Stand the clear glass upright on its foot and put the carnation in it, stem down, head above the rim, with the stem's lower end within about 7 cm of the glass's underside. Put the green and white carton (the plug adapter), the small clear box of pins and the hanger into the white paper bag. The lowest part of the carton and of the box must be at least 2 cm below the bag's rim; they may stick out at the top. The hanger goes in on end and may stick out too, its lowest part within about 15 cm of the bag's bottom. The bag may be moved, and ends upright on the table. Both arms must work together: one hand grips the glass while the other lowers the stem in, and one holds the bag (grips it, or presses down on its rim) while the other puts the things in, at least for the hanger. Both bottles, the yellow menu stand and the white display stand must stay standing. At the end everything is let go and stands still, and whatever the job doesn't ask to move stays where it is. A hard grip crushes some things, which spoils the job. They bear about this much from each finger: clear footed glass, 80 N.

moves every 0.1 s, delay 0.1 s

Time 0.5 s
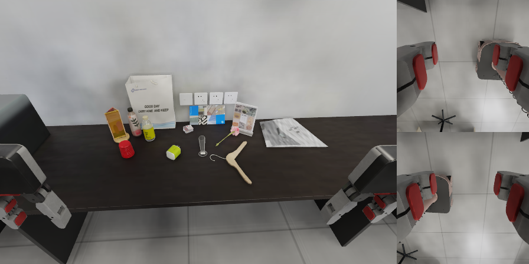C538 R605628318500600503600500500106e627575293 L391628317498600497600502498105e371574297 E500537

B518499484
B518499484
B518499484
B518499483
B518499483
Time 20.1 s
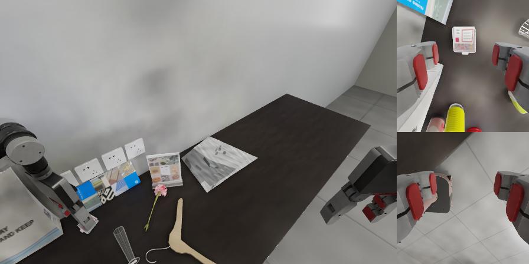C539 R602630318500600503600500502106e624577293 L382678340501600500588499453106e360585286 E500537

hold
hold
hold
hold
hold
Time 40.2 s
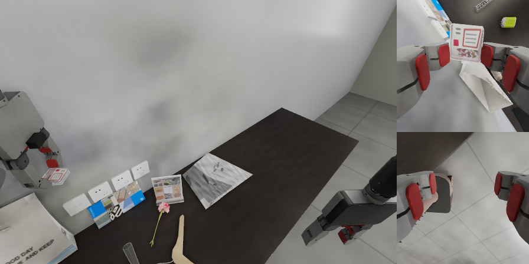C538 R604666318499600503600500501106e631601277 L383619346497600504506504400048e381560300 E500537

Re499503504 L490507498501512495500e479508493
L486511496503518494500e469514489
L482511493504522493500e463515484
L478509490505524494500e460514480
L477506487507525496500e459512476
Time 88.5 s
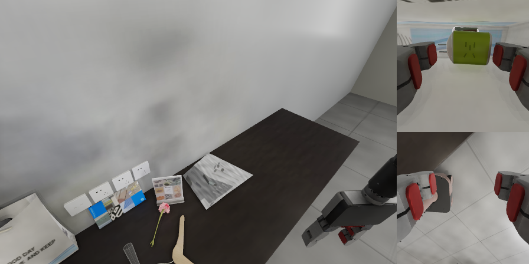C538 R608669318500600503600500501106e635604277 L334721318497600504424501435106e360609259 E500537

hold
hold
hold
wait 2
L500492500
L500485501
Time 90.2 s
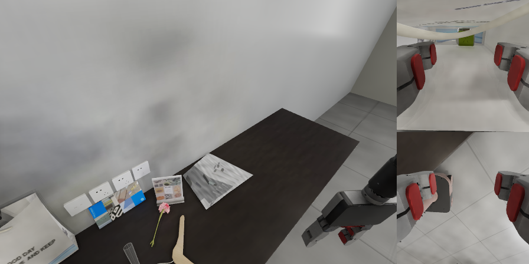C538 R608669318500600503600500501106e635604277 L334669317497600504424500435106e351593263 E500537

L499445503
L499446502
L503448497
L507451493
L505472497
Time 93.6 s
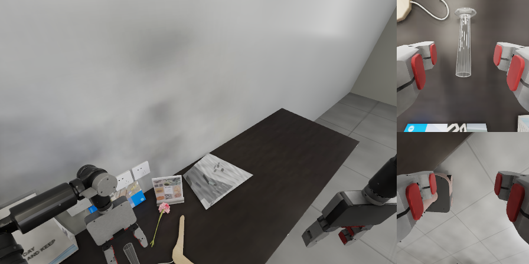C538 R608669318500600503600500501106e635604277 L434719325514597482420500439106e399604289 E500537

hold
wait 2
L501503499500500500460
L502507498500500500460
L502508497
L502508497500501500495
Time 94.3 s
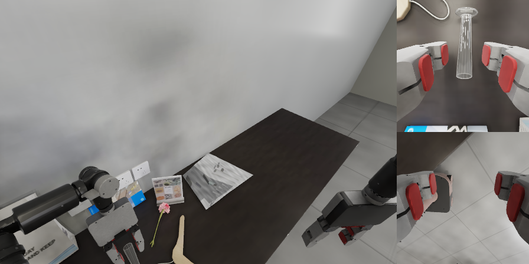C538 R608669318500600503600500501106e635604277 L434721325514597482421500439066e400604289 E500537

L502508497
L502508498500501500507
L501507498
L501506498
L501506499500500500506
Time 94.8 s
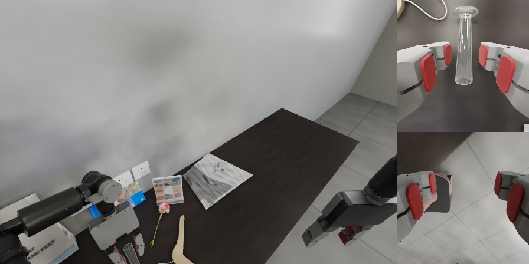C538 R608669318500600503600500501106e635604277 L435725324514597482420500440063e401605289 E500537

L501505499
L500504499
L500504499500500500505
L500504499
L501503499
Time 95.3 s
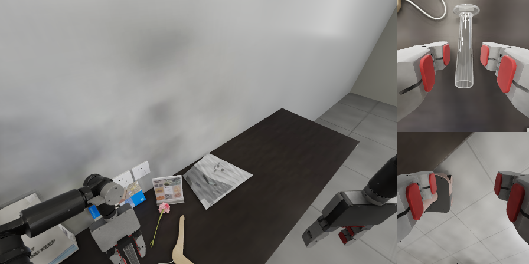C538 R608669318500600503600500501106e635604277 L435727323514597482420500440056e403605289 E500537

L501503499500500500505
L500502500
L500502500
L501502499
L500502499
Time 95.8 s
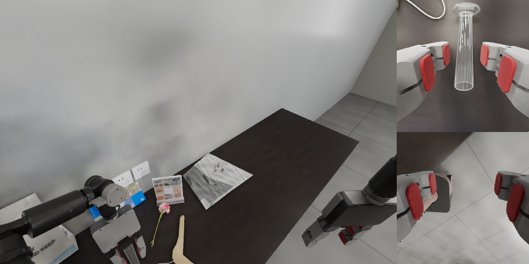C538 R608669318500600503600500501106e635604277 L436728323514597482420500440063e404605289 E500537

L500502499
L500502500
L500503500
L501502499
L501502499
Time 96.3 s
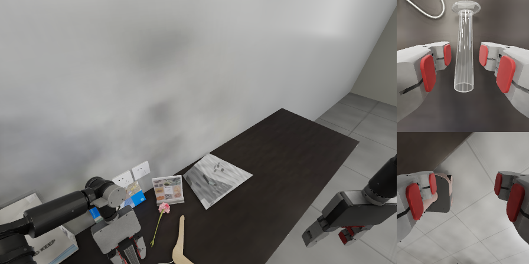C538 R608669318500600503600500501106e635604277 L436730323514597482420500440059e405604289 E500537

L500502500
L500502499
hold
hold
hold
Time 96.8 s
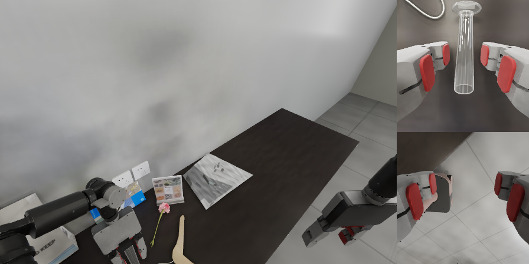C538 R608669318500600503600500501106e635604277 L436730322514597482420500440060e405604289 E500537

hold
L500500500500500500505
hold
hold
L500500500500500500506
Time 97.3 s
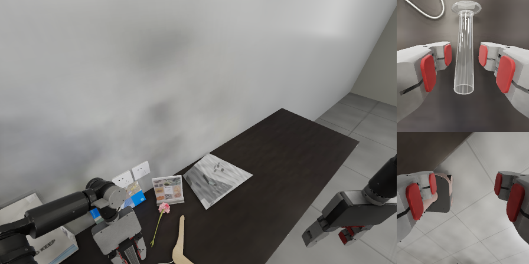C538 R608669318500600503600500501106e635604277 L436731322514597482420500440062e405604289 E500537

hold
hold
L500500500500500500506
hold
hold
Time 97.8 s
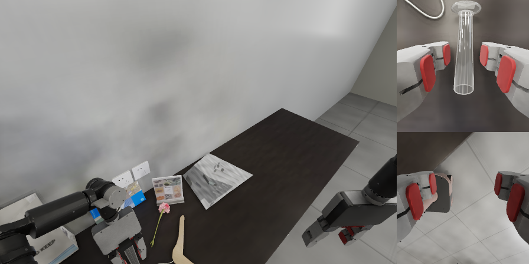C538 R608669318500600503600500501106e635604277 L436731322514597482420500440056e405604289 E500537

L500500500500500500506
hold
hold
L500500500500500500505
hold
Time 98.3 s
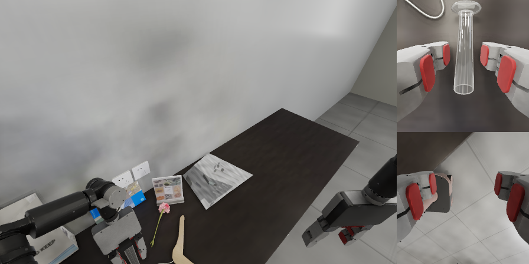C538 R608669318500600503600500501106e635604277 L436731322514597482420500440063e405604289 E500537

hold
hold
L500501500500501499500
hold
hold
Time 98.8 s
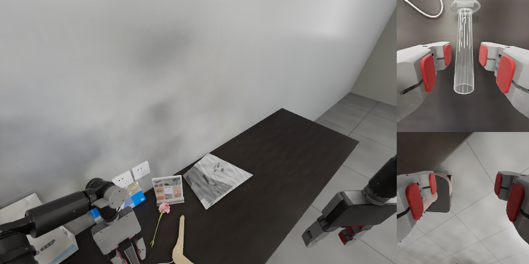C538 R608669318500600503600500501106e635604277 L435731323514597482419500441060e405604289 E500537

L500501500
L500502499e505496503
L500502500
L500502500e506495503
hold
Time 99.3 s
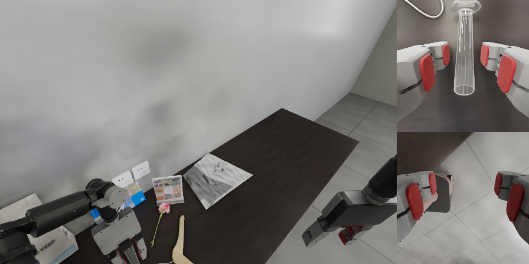C538 R608669318500600503600500501106e635604277 L435732322514597482420500440060e406604290 E500537

L500501500
L500502500500500500505e506496502
L500502499e506496502
L501501499
L501501500500500500506e506495503
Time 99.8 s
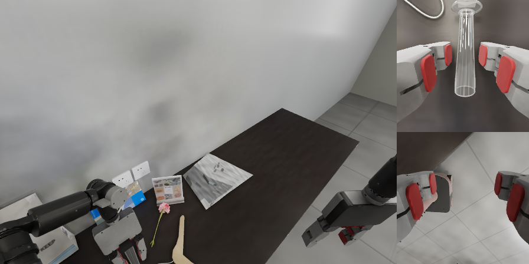C538 R608669318500600503600500501106e635604277 L437732322514597482420501441063e407603290 E500537

Le507495503
L500501500
L500502500500500500505e506495503
L500502499e506494503
hold
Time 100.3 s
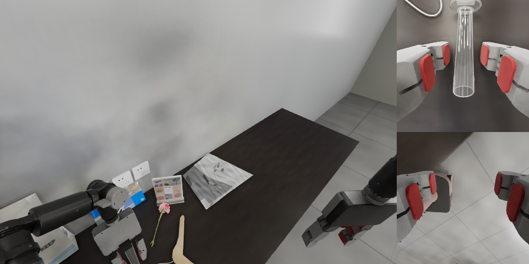C538 R608669318500600503600500501106e635604277 L436733322514597482420500441057e408602290 E500537

L500501500e507495503
L500502500e508494503
hold
hold
L500499500
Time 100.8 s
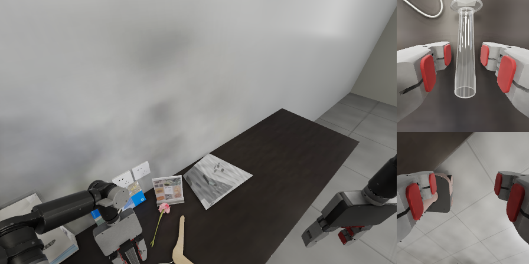C538 R608670318500600503600500501106e635604276 L436733322514597482419501441060e410601291 E500537

L500498500
hold
hold
Le494506496
Le495505497
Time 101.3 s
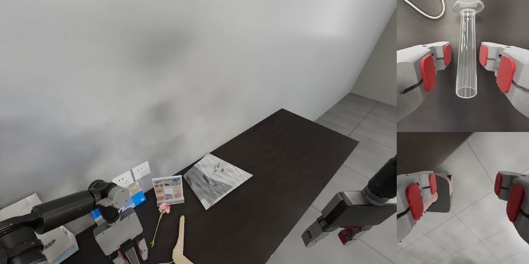C538 R608670318500600503600500501106e635604276 L437733323515597482420501440057e409602291 E500537

L499502499500500500474
L500500499500500500468
hold
hold
L500500500500500500508
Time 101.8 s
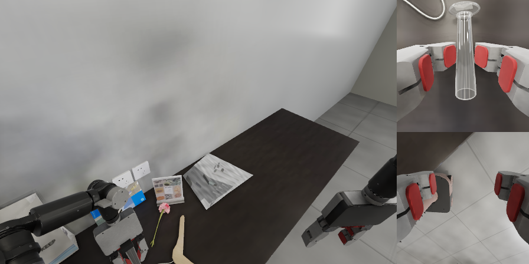C538 R608669318500600503600500501106e635604276 L437733322515597482420501441031e408603290 E500537

hold
hold
L500501500500500500505
hold
L500500500500500500505
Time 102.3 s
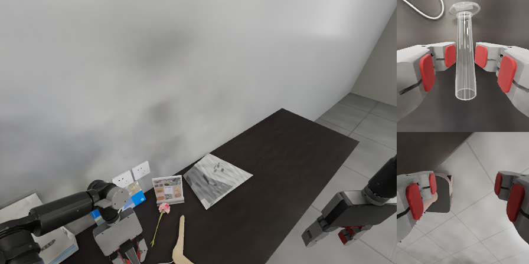C538 R608669318500600503600500501106e635604276 L437733322514597482420501440030e408603290 E500537

hold
hold
hold
hold
hold
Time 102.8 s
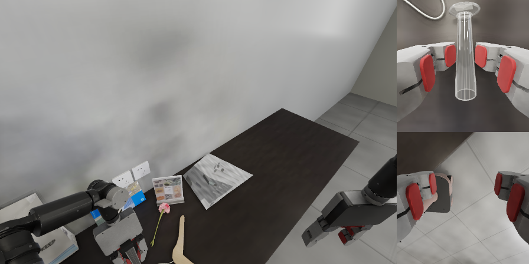C538 R608669318500600503600500501106e635604276 L437733322515597482420501440029e406604290 E500537

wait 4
L500499500
L500487499
L500476500
L499473500
L499472500
L502465498
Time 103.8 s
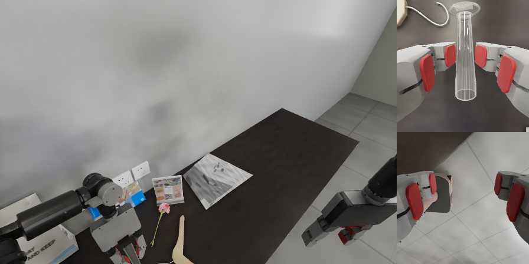C538 R608669318500600503600500501106e635604276 L437721322514597482420501441029e399606287 E500537

L504459495
L505457494
L506456494
L505456494
L505456494
